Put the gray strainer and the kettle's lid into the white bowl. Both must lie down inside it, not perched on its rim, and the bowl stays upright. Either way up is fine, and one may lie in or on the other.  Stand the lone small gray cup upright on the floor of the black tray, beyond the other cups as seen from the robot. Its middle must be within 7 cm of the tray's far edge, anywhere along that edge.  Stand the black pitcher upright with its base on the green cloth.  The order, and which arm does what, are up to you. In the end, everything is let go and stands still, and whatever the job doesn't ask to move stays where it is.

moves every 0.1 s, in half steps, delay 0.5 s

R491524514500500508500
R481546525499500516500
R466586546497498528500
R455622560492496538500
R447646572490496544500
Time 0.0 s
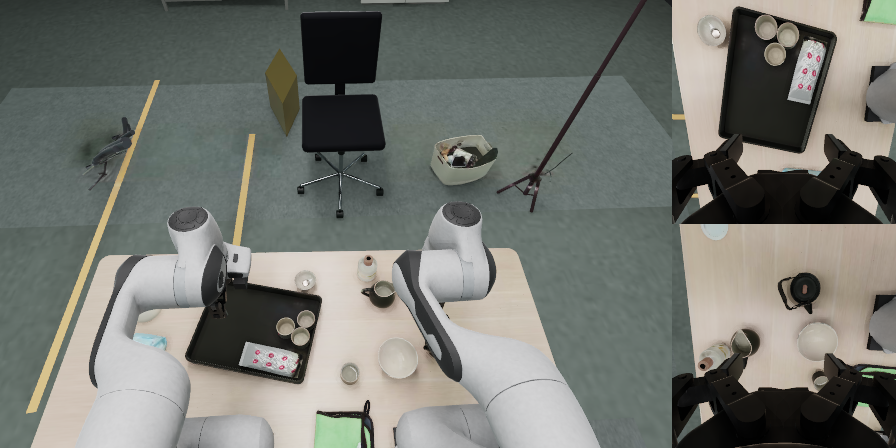C555 R559726357501600501508501400084e566642239 L433726351499600498504498400085e441641234

R444658577488496545500
R444662581488494543500
R446662586488494543500
R450654590490494540500
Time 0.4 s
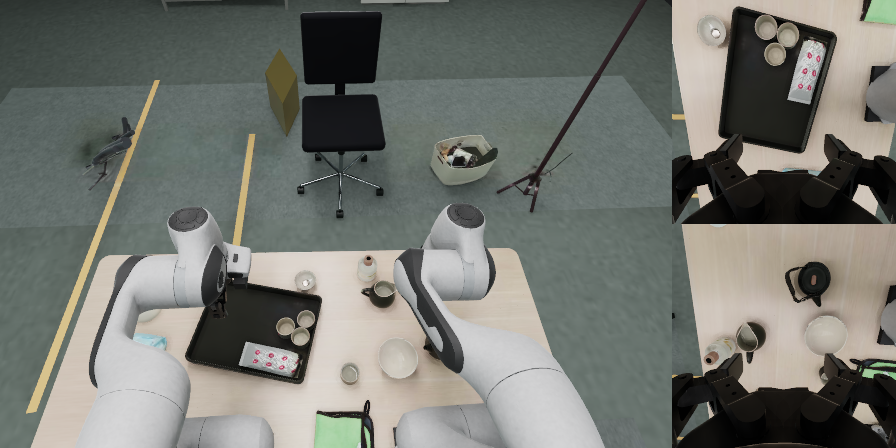C555 R556732363490599503508504400084e568639246 L433726351499600498504498400085e441641234

R453650596490494538500
R464632586493494530500
R470614575493494524500
R480576551493494516500
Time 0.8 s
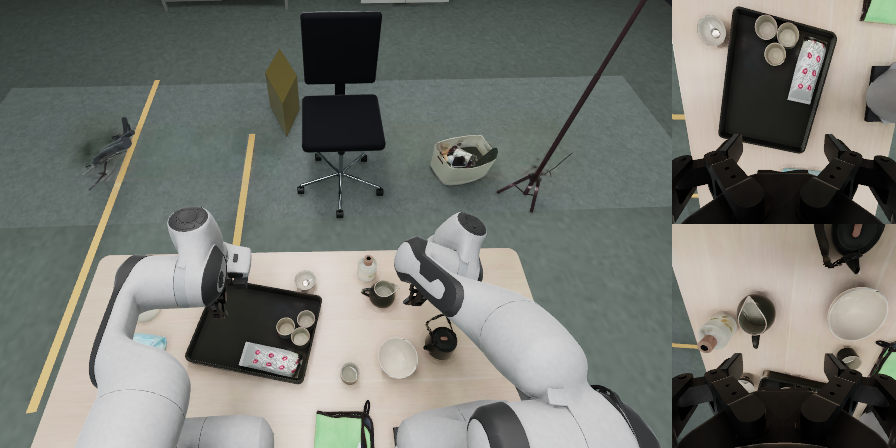C555 R546753372464593499509503400084e569635270 L433726351499600498504498400085e441641234

R486542533496496510500
R491518520498498506500
R494504510500498506500
R494500504500498506500
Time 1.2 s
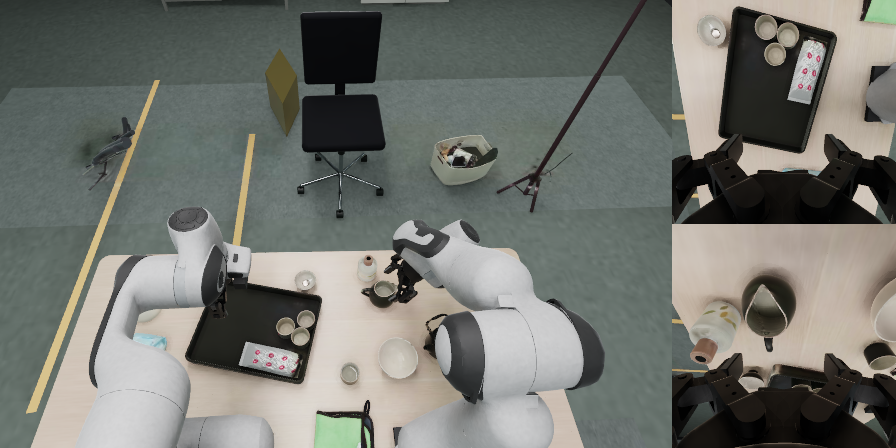C555 R540772383448585496509501400084e564637297 L433726351499600498504498400085e441641234

R494502500
R498504500
R500506500
R500506502
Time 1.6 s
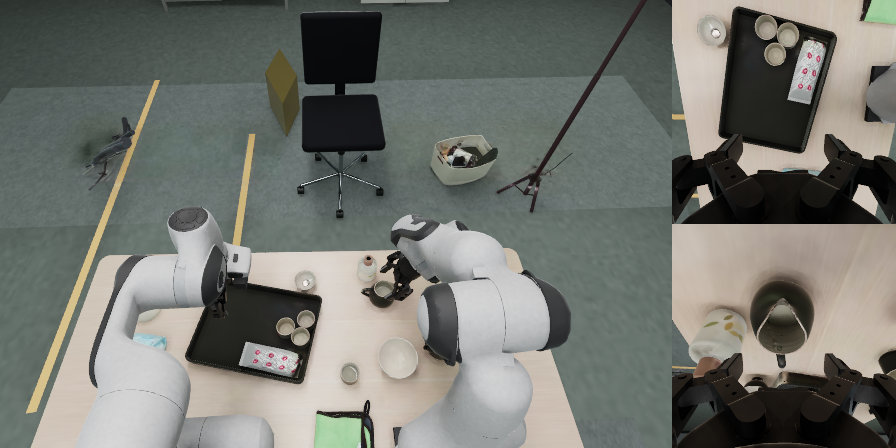C555 R539777387446584495510500401084e561640307 L433726351499600498504498400085e441641234

R500506502
hold
hold
hold
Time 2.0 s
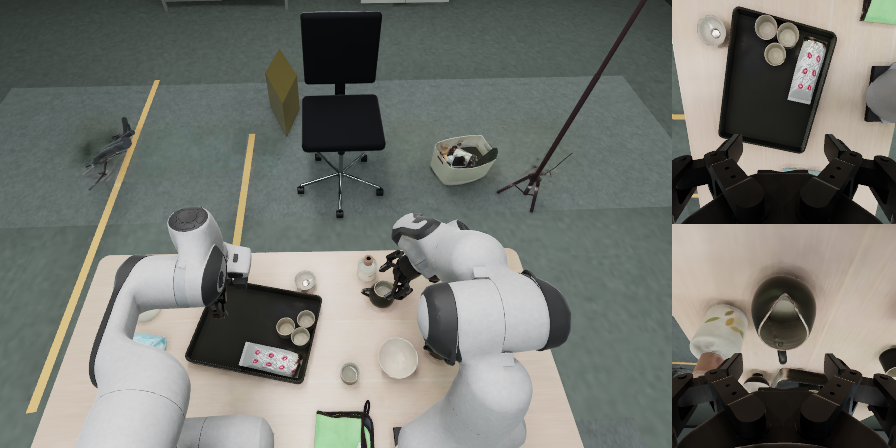C555 R538777386444583494511501401084e561640308 L433726351499600498504498400085e441641234

hold
hold
L509518516498490500500
L520538533494480500500
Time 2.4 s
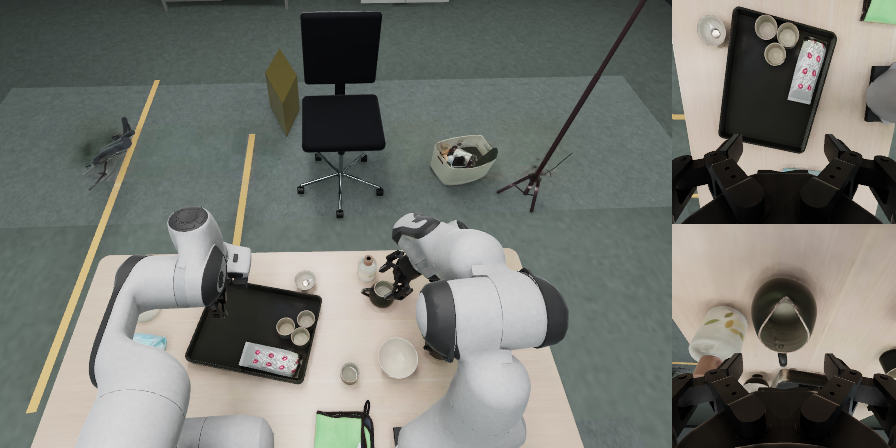C555 R539778387444583494511500401084e560641309 L433726351499600498504498400085e441641235

R498518498500494500500 L539570562490466498500
R498538498500486500500 L554598585486454497500
R498552498500488500500 L561616603482446495500
R500560500498490498500 L565626613478442493500
R498554502 L562630619478440491500
R498546504 L562632621478438489500
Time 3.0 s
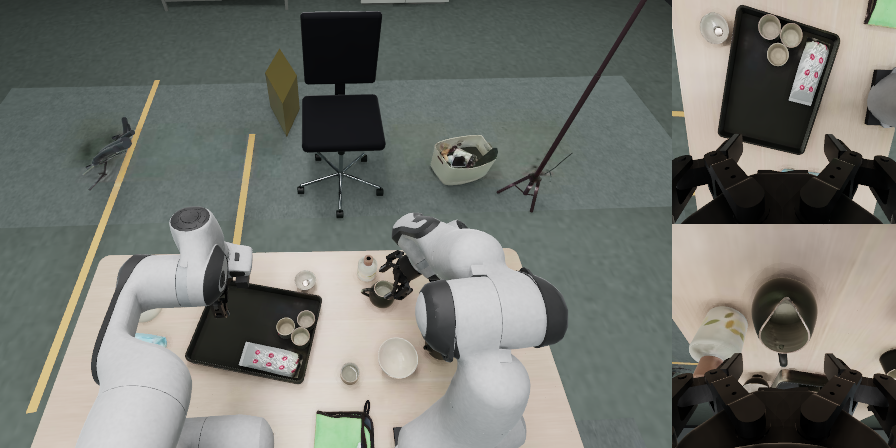C555 R538778387444583494512500401084e560641310 L435729354499600498511498401085e442639240

R500534508 L562632623480438489500
R502528508 L564630623483438487500
R502520508 L566630623483438487500
R502518506 L568630621485438485500
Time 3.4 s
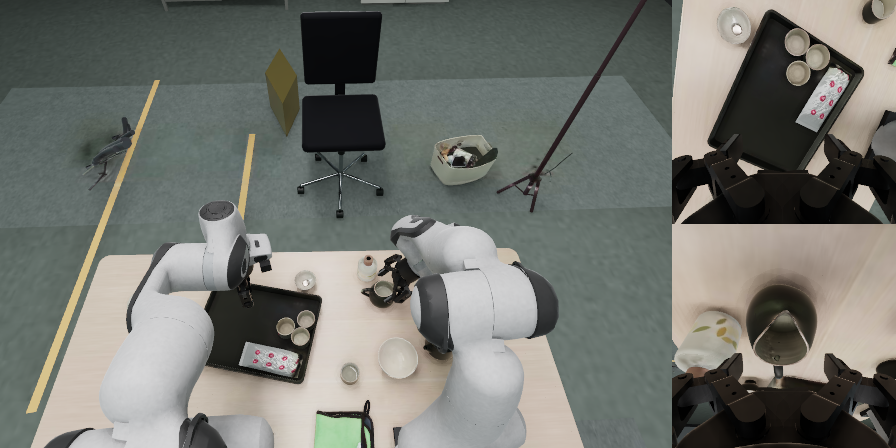C555 R538784385445583490517500401084e559643314 L444745366503600491537491408085e442635262

R502514506 L568628619487440485500
R504510506 L569624615487442485500
R504508506 L559606599489450487500
R504506506 L552590585492458490500
